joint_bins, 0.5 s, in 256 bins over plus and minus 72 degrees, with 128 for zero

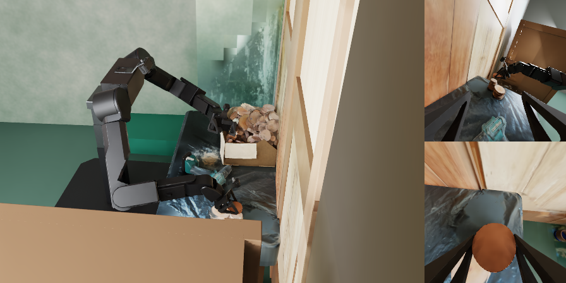R joints -18 38 22 -90 -41 -10 49, 509 -323 123, 70 9 -71, 13 -99 1, 61. L joints 35 -37 -56 89 67 -30 -1, 439 36 246, 34 -94 5, -90 -31 31, 84. Camera 546 -1549 1284, -9 82 -56, 99 11 0

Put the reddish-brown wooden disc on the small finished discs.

129 126 129 133 129 130 123 122 128 128 128 128 128 128 128 217
